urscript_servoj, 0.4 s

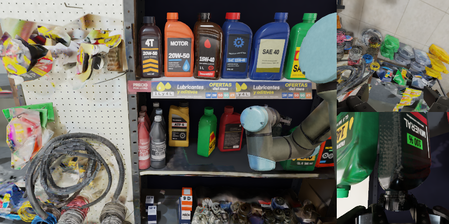R joints 83 -65 124 -213 -137 20, 574 -611 230, 52 -79 -31, 84 55 0, 41. L joints 73 -127 112 -104 -83 -14, 375 536 426, 48 -1 -88, 1 100 -1, 88. Camera -100 78 614, 87 -30 -39, -33 -95 0
servoj([1.4452, -1.1344, 2.1691, -3.7200, -2.3855, 0.3555]) # right
rq_move(135) # right
servoj([1.2692, -2.2094, 1.9495, -1.8088, -1.4473, -0.2493]) # left
rq_move(0) # left

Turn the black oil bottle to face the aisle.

servoj([1.2661, -1.2037, 2.3319, -3.9422, -1.9278, 0.1273]) # right
rq_move(251) # right
